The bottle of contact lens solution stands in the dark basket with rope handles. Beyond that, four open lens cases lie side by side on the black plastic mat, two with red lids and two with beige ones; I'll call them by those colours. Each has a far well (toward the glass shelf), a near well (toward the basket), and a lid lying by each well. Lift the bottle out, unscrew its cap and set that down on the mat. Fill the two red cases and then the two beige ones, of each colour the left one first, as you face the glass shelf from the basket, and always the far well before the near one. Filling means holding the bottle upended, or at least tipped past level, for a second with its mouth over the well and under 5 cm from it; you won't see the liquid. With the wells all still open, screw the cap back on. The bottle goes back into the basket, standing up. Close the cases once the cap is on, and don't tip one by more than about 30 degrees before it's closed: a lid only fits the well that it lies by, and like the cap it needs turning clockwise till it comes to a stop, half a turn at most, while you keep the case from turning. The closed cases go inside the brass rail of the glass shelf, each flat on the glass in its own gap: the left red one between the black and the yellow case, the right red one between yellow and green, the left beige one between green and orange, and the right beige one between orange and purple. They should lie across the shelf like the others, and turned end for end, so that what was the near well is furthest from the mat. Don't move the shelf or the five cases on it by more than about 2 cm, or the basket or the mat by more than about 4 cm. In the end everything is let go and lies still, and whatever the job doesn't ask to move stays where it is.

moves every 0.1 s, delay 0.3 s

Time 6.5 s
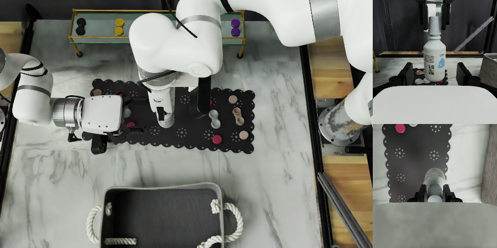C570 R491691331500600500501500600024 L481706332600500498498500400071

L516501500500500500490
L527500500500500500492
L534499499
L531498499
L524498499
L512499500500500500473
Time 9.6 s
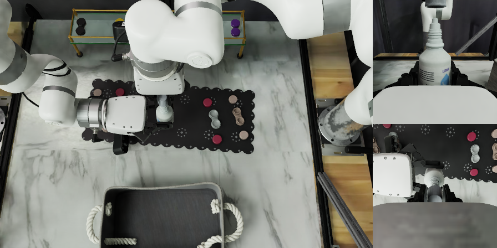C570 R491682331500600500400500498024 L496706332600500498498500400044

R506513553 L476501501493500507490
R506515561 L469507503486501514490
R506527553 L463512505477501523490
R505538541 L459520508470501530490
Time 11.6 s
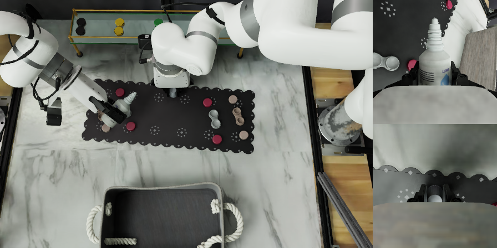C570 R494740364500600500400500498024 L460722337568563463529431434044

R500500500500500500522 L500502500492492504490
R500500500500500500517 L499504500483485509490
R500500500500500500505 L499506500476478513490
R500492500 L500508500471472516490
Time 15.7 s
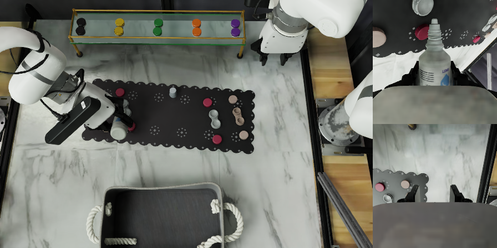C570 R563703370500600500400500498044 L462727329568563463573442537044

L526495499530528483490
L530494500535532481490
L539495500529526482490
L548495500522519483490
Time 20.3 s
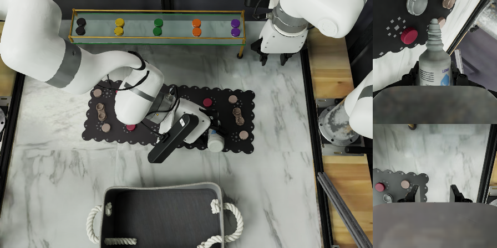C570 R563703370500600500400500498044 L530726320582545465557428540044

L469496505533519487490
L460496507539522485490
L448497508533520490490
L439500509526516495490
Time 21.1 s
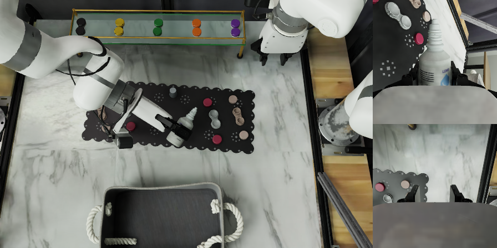C570 R563703370500600500400500498044 L502723324579550464529419450044

L435502510500500510490
L436502509495495512490
L444503508486485515490
L451505507476476518490
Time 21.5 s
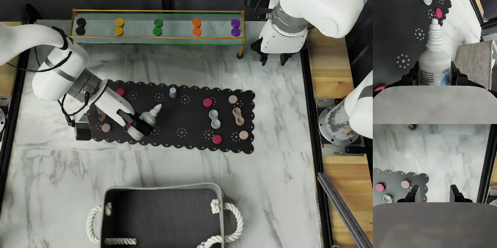C570 R563703370500600500400500498044 L475724329570561463532427440044

L462505505472471518490
L469505504469467519490
L476504503473471516490
L480504503478476513490
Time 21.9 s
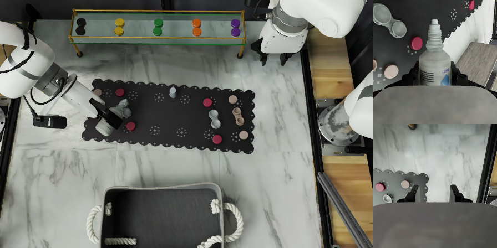C570 R563703370500600500400500498044 L453725332564567463563426475044

L486503502485484509490
L491502502491491505490
L496501501496495502490
hold
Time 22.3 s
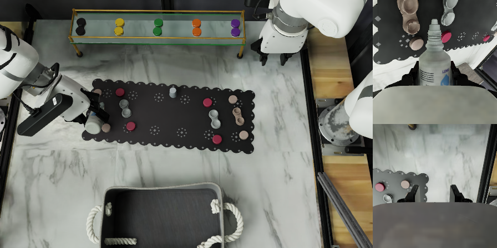C570 R563703370500600500400500498044 L444726333564567463577443529044

hold
hold
hold
hold
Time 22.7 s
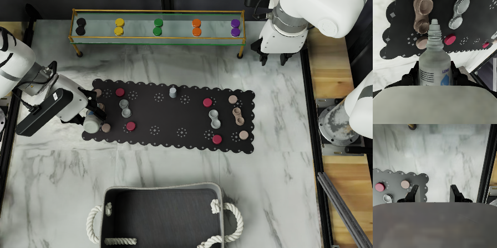C570 R563703370500600500400500498044 L442727333564567464576448539044

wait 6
L502500492
L504500484
L505499481
L506499481
L504499489
L501500497
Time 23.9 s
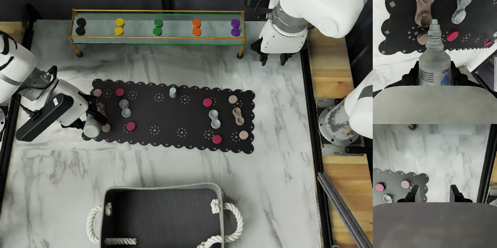C570 R563703370500600500400500498044 L443727329564567464576449540044

hold
hold
hold
hold
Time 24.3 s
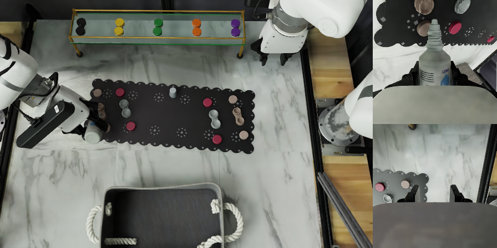C570 R563703370500600500400500498044 L444727326564567464576448539044

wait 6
L503499500503504497490
L506499500507508496490
L512498501514515492490
L517496501521522488490
L522496502527527485490
L527495501530532482490
L536495501528529482490
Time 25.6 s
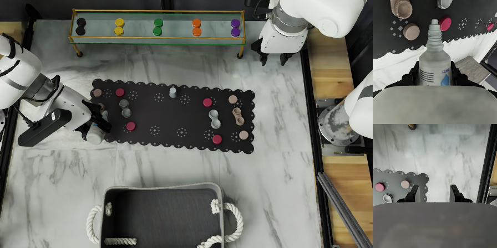C570 R563703370500600500400500498044 L447726326564567463575436514044

L543495503526526482490
L554495503517517485490
L562496503508508487490
L565498503501501490490
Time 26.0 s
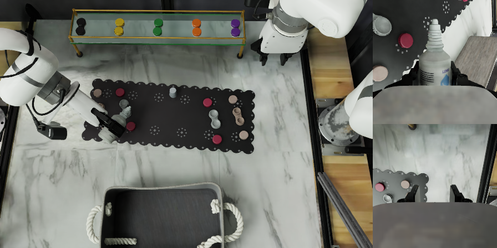C570 R563703370500600500400500498044 L460725326565566463548426452044

L564499504496496493490
L565498504495495493490
L566498503495495493490
L565498503494495494490
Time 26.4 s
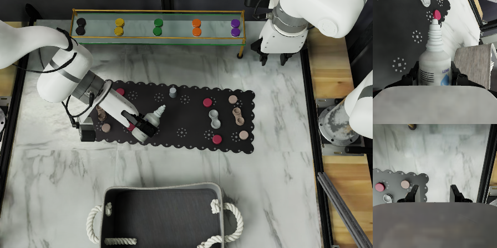C570 R563703370500600500400500498044 L484724327572558463530425441044

L566498503493494494490
L566499502485490498490
L565500501476487502490
L556501502468483508490
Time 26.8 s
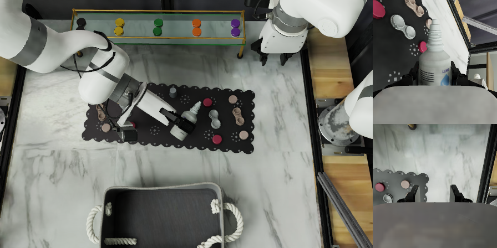C570 R563703370500600500400500498044 L511723329580548465528418451044

L547503501461480513490
L537501499466483512490
L529500499471486511490
L519499500481491507490
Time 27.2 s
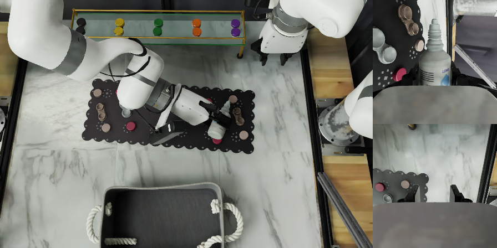C570 R563703370500600500400500498044 L535725331585541466543410499044

L512499499490495503490
L506500499495498502490
L502499499
hold
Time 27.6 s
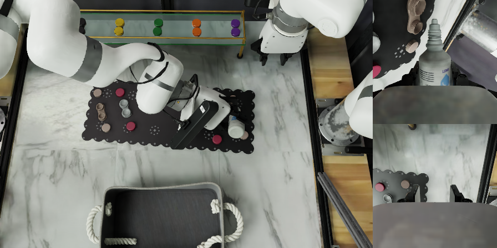C570 R563703370500600500400500498044 L545725331585541467552424540044

hold
hold
hold
hold
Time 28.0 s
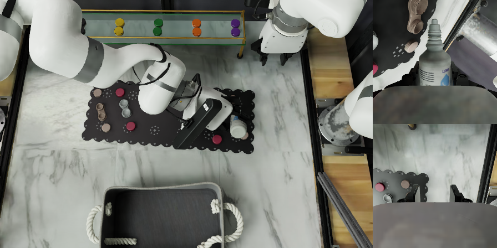C570 R563703370500600500400500498044 L546725331585541466552426542044

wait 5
L502500492
L505500484
L506500479500500499490
L506499481
L503500489
L501499496
hold
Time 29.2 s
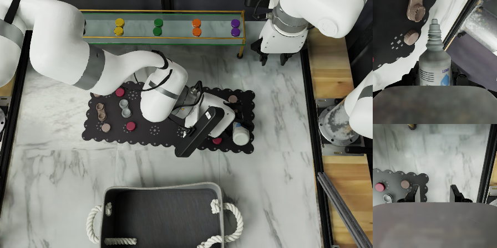C570 R563703370500600500400500498044 L547725326585540467552425542044

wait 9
R493503500 L498499501504502498490
R486506500 L496498501509504496490
R470514500 L491495502519509493490
R456520500 L488492502527513489490
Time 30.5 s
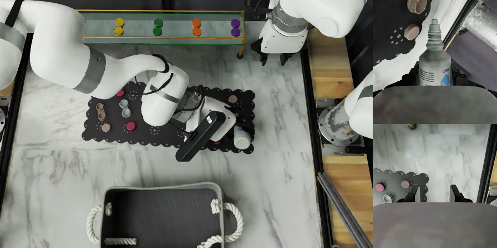C570 R563703370500600500400500498044 L548725323585540467552425542044

R448525499 L482489504535515486490
R444526500 L477489504541517484490
R442527500 L470487505541514484490
R441527500 L465486507540510484490
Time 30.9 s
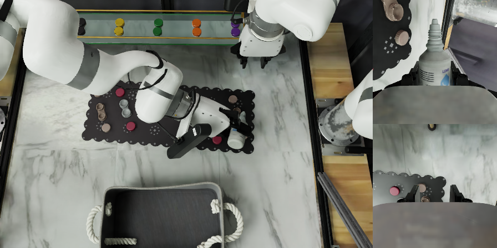C570 R548709370499600500400499499044 L544722323586539467543410502044

R440527500 L460486506536505485490
R464516500 L471492505521500491490
R464516500 L467493505521499491490
R452519501 L454483507535499482490
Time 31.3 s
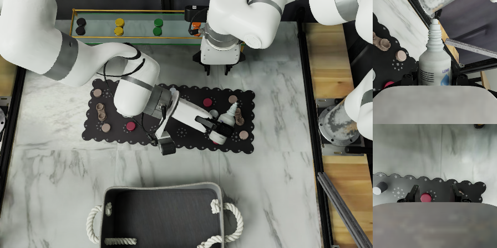C570 R523719371500600500400500498044 L532716325590536475515421441044

R448524500 L441482508539498480490
R462515500 L442488507535497483490
R476509500 L448491507530497486490
R489504500 L461496504522499490490
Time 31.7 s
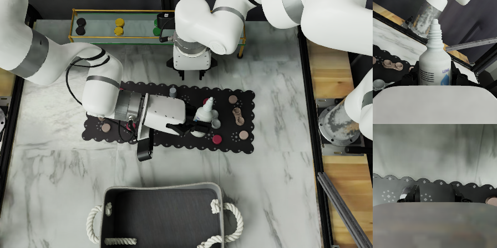C570 R506727371500600500400500498044 L517708329597521490501454411044

R497502500 L472500503516499493490
R499500499 L485507502509499496490
L493514501
L498510500
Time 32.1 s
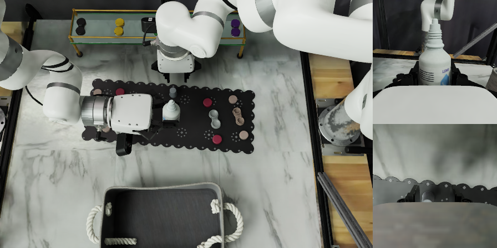C570 R497731371500600500400500498044 L500703331600503498498492400044

L500503500
hold
hold
R498501495
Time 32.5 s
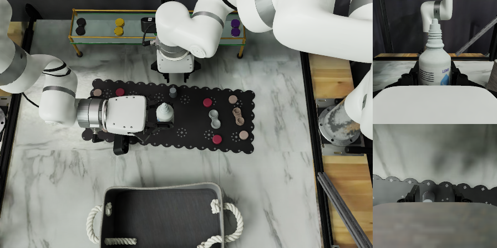C570 R497731371500600500400500498044 L496706332600500499499500400044

R496502490
R493505483
R491507480
R494515487
R498522496
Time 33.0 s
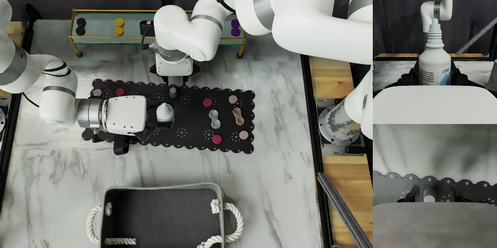C570 R496732368500600500400500498044 L496706332600500499499500400044

R502521499
R502515499
R500506500500500500467
R500502500500500499467
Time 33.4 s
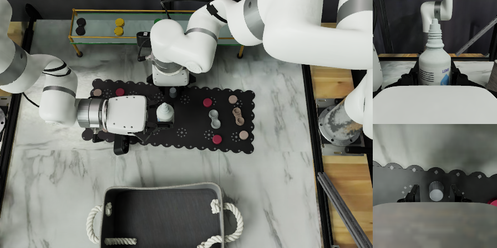C570 R494738363500600500400500498044 L496706332600500499499500400044

R500500500500500500477
R499500500500500500489
R500492500500500500489
R499484500500500500489
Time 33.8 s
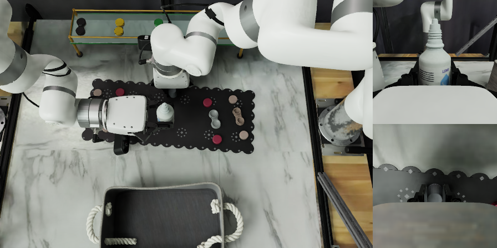C570 R494741363500600500400500498024 L496706332600500499499500400044

R499465500
R499450501
R495437499
R496434496
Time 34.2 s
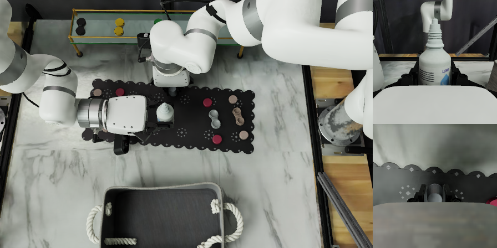C570 R495736363502600500400502498024 L496706332600500499499500400044

R494433488
R494435481
R493438473
R493440467
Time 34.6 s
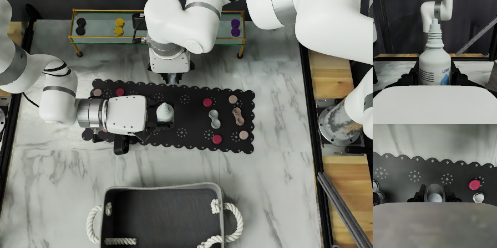C570 R495712361502600499400502498024 L496706332600500499499500400044

R493452461
R492464459
R494483458
R495495460
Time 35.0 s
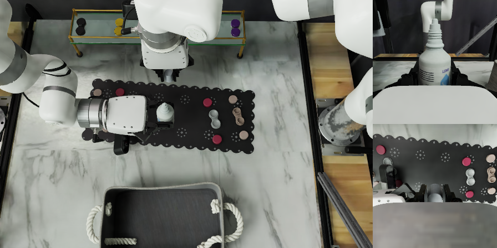C570 R494690351502600500400502499024 L496706332600500499499500400044

R498506475
R499511490
R501509498
R501504499
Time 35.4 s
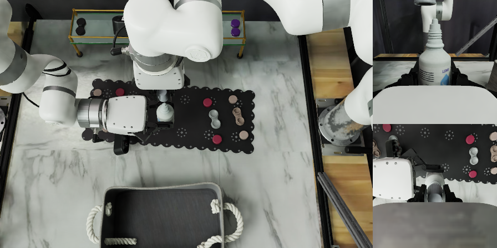C570 R491681333500600500400500498024 L496706332600500499499500400044

hold
hold
R500504500
R500508500
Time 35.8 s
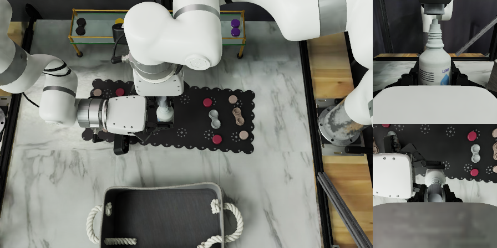C570 R491684331501600500400501498024 L496706332600500499499500400044

R501513500
R502515500 L501498500
R502516500 L502496500
R501511500
R501507500500510500490
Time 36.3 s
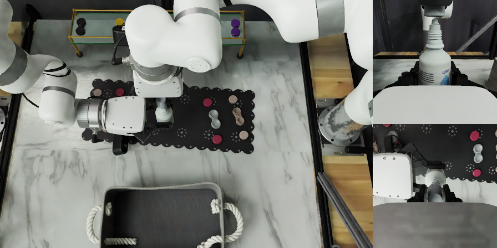C570 R490687331500600500400500498024 L496706332600500499499500400044

R500503501500520500490
R500503501500533500490
R501503500500546500490
R501502500500550500490
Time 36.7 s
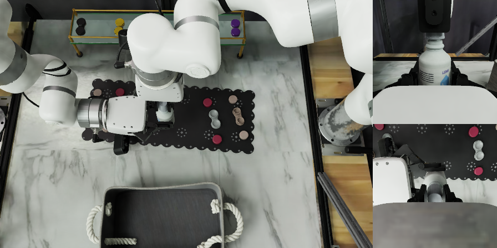C570 R491690331500600500400500509024 L496706332600500499499500400044

R500501500500552499490
R501501500500552499490
R500500501500552500490
R501500501500550500490
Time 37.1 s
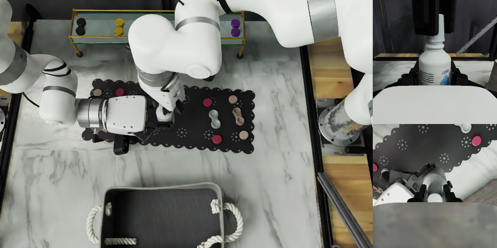C570 R491691331500600500431500573024 L496706332600500499499500400044

R501501500500548500490
R501501500500536499490
R501501500500523499490
R500497500500512500490
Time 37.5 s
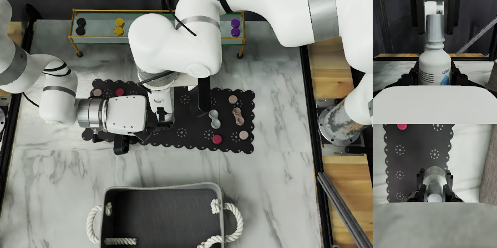C570 R491691331500600500506500600024 L496706332600500499499500400044

R500494500
R500495500
R500497500 L499502500
R500497500 L499502500
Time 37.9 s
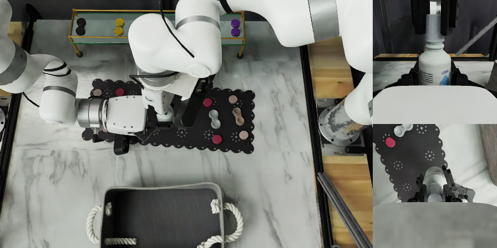C570 R491691331500600500535500594024 L497706332600500499499500400044

R499498500 L499502500
R499498500 L499502500
R500498500 L499502500
R500498500 L499502500
R499498500 L499502500
L499502500
L498503500
L498503500
L499503500
L499503500
L499503500500500501523
L499503500500500501523
L492496500500500500518
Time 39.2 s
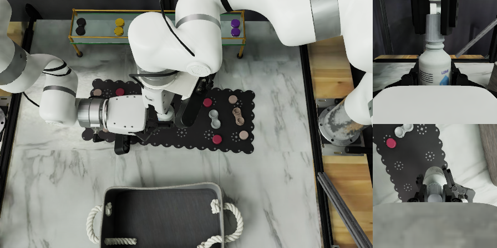C570 R491690331501600500535500594023 L497705332600499499499500400044

R502503501 L486491500500500499505
R503501494500502499490 L472485500499500500500
R504499487500505499490 L462481500497500500500
R506493471500511500490 L469485502485500501500
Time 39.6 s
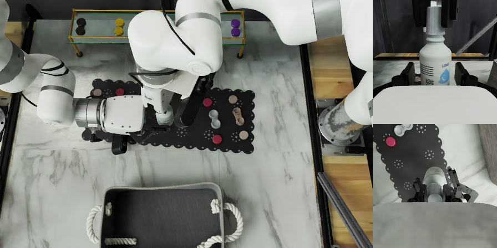C570 R490689331500600500535500593023 L494705332600500499499500400066

R508489459500516500490 L479493504474500503500
R511486447500519500490 L489498507462498505500
R512485441500522500490 L494501510451497506500
R512486437500522500490 L496503509448496505500
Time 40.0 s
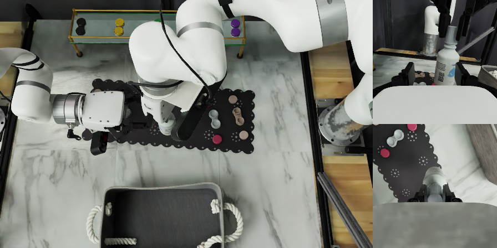C570 R492688323500600500549500587023 L482700332600502499499482402066

R512488438501522500490 L496506509449495506500
R512492437501524500490 L496511509448494506500
R512495437500524501490 L497512510448493505500
R511501444500520500490 L497519510449491506500
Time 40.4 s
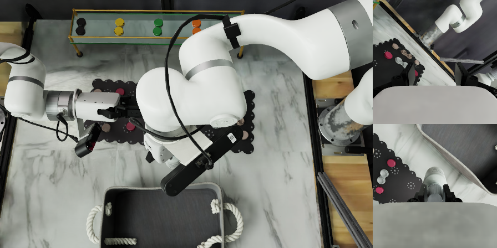C570 R498682298501600500576500565023 L479702336599511499508420441066

R509504452500517500490 L497522510449490506500
R506521468500512500490 L496526509449489506500
R504535480500506500490 L496530511449488507500
R505553494501503499490 L497533510450487507500
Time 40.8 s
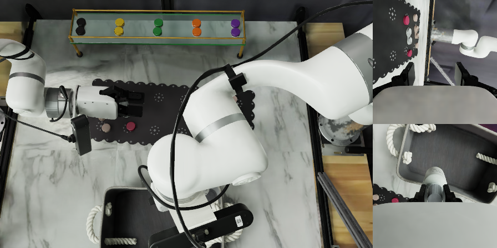C570 R502681276500600500593500537023 L477708339598518499518402510066

R504562499 L497536511450485506500
R505557503 L497533509457487505500
R505547503 L497530508466489505500
R503530501 L499519506477492504500
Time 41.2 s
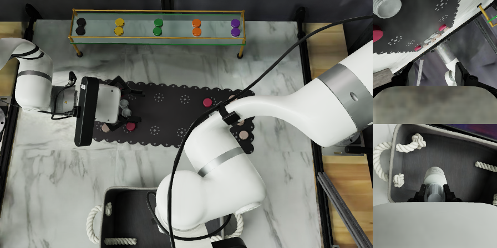C570 R503696266498600499597502525023 L475722344596528499515452586066

R503521501 L500511504487495502500
R501514500 L502503502494498500500
R502513501
R502508501 L502499500
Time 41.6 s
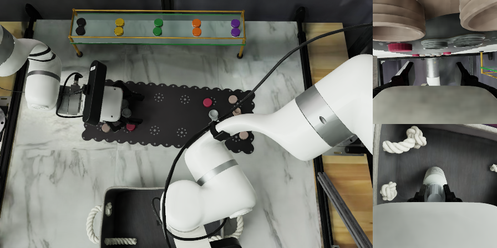C570 R504713266500600500597500525023 L473733347594534499502497600066

R501503500
hold
hold
hold
